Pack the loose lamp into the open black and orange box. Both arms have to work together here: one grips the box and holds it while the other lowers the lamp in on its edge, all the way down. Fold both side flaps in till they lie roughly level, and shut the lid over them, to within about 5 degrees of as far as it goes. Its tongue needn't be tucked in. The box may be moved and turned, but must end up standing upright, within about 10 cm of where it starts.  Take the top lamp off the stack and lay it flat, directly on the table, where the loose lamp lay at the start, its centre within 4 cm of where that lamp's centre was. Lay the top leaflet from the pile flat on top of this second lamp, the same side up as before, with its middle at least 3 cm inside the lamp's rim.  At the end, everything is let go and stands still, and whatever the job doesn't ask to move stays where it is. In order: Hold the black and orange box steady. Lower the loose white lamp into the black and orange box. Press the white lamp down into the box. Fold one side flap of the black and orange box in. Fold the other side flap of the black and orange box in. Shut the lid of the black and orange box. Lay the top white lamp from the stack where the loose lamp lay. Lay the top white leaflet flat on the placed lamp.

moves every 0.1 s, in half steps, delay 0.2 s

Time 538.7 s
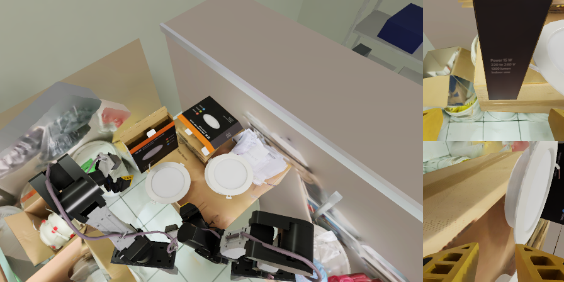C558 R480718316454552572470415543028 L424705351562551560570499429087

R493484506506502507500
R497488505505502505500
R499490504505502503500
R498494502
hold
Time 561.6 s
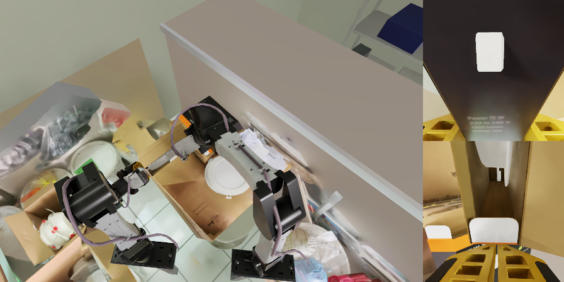C558 R486686370463581545445442560000 L443707351554528579558556441036

R475512467489490506500
R475512468489488504500
R475512468489488504500
R475512470489488504500
R475512470489488504500
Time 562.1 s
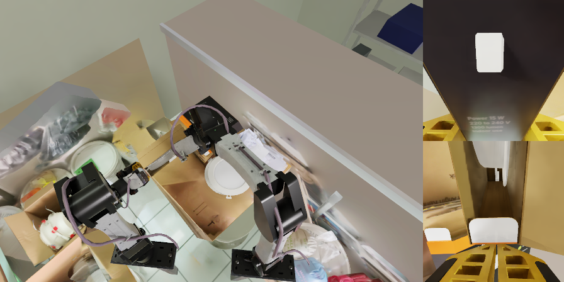C558 R486686370462580546446441560000 L443708350554528580559556441036

R477512470489488504500
R475512470489488504500
R475512468489488504500
R475512468489488504500
R475512470489488504500
R475512470489488504500
R494508483489488504500
R514504497489488504500
R515488483489488504500
R513472467489488504500
R493464446489488506500
R474456426488486509500
R475456438493490508500 L496500501
R491462455497500505500 L490500500
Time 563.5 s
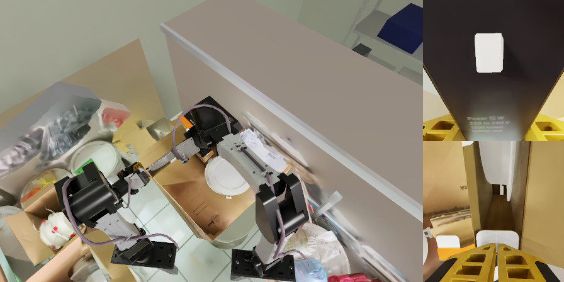C558 R483686363456582536444443560000 L444708351555528579557557441036

R497470466496506503500 L490500500
R498476472498510500500 L492500500
R489480468498508500500 L494500501
R486482470498510502500 L494500501
R489484478498510502500 L494500501
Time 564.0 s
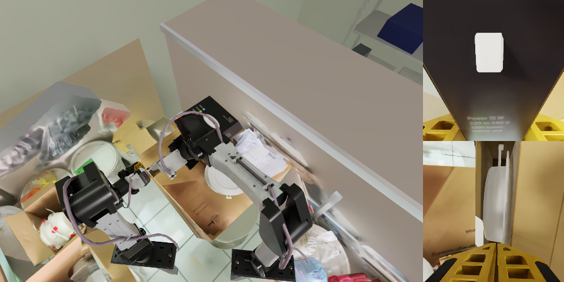C558 R469681345445580523441443557000 L444708351555528579557557441036

R486484481498510502500 L494500501
R480482482501510504500 L496500501
R481482486503512504500
R475482487505514503500
R470482492507516505500
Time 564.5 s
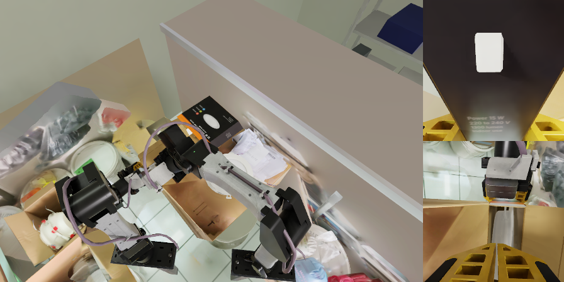C558 R460681332442580514439445557000 L444707350555528579558556440036

R474480503511518504500
R472488514513520501500
R470498525514524499500
R476516550516524497500
R481532574516524497500
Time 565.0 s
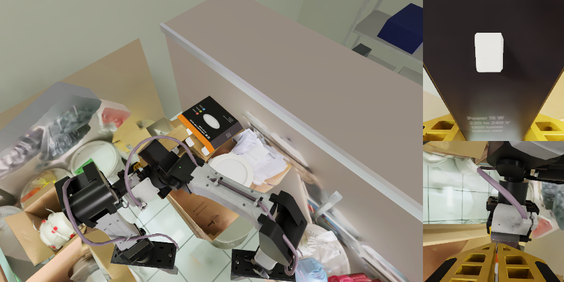C558 R449680319439579508438446557000 L444707350555528579558556440036

R506524595516524497500
R526508603518524498500
R542496604518522498500
R547494598518520498500
R542494583516516499500
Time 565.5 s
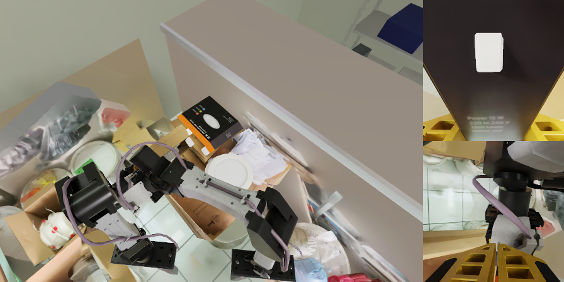C558 R445685320439579509439447559000 L444707350555528579558556440036

R536494576516514499500
R534490573516512499500
R532490573516512499500
R531490571516512499500
R527496570516514499500
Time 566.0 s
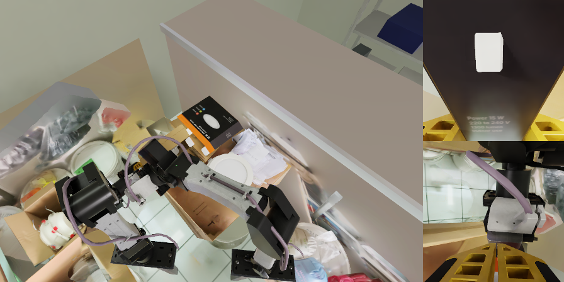C558 R449686325440579511441446560000 L444707350555528579558556440036

R525500568516514497500
R523506571516514497500
R523506569516514497500
R522506567513514495500
R523508563513514495500
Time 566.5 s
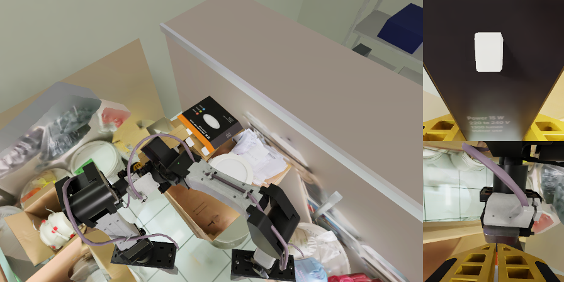C558 R449686327439578511441445559000 L444707351555528579558556440036

R525506562513514495500
R525504562513514495500
R525502562513514495500
R522502555513514493500
R514502536511510494500
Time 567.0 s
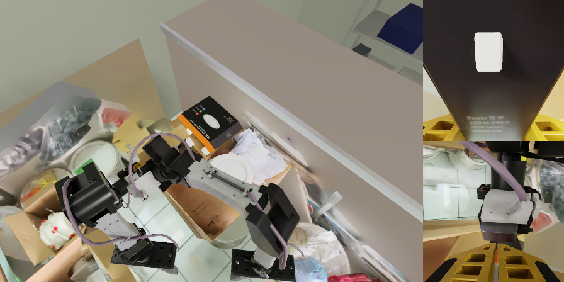C558 R450687331439578513442444560000 L444707351555528579558556441036

R505496522509506496500
R504496518507506496500
R503498516506506499500
R502500512
R502500508
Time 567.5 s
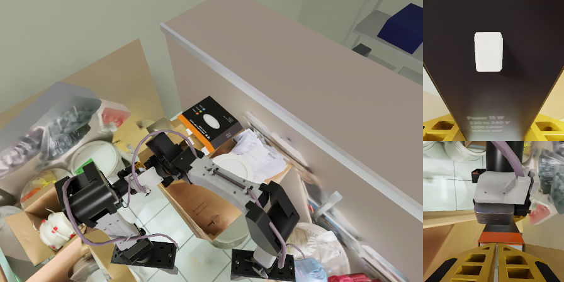C558 R452687334440578517443443559000 L444707351555528579558556440036

R501500506
R501500506
R501500504
R501500504
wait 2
R517484503
R535468503502502498500
R555446507508510490532
R568426502515514483532
R569398490520516479540
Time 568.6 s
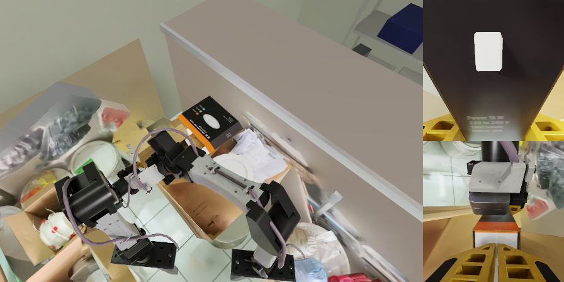C558 R454686338442579522444443560005 L444707351554528579558556441036

R572386485524518477539
R556416476517510482530
R536456466505502487512
R520486459496496491500
R510492459493494495500
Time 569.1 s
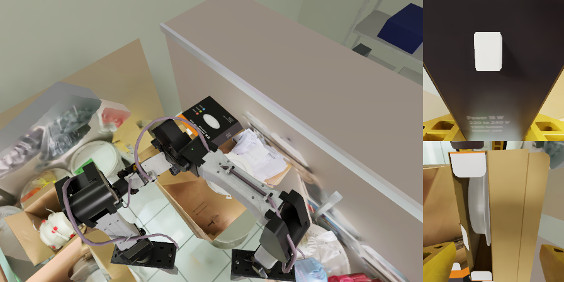C558 R466672345456580542447440559068 L444707351554528579558556441036

R502488461494492499500
R496486462494490501500
R497482466495492503500
R499482478497494505500
R497484486497496507500
